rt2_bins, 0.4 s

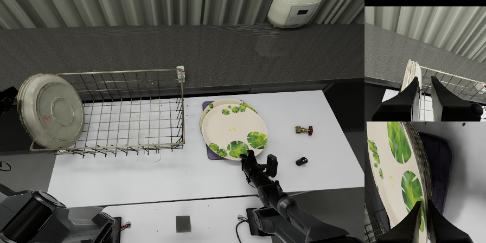R 239 -272 60, 76 6 -65, -64 -6 -76, 7. L 380 505 404, 94 -13 -32, -2 -94 33, 17. Camera 4 5 865, 47 -3 -88, -6 -100 0

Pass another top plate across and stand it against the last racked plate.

0 126 128 136 130 124 128 255 126 94 139 158 125 114 197
